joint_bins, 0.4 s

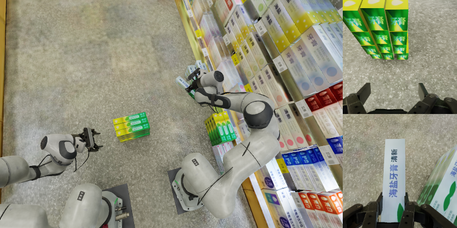R joints 110 -68 -138 -104 -57 160 -28, 612 -453 208, 33 19 -92, 50 -86 0, 38. L joints 67 67 -31 -133 23 170 110, 390 239 120, 3 -58 -81, -100 -5 0, 88. Camera 101 -24 1317, 28 -21 -94, -26 -96 13

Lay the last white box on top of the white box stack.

148 121 119 161 139 127 156 0 128 128 128 128 128 128 128 254
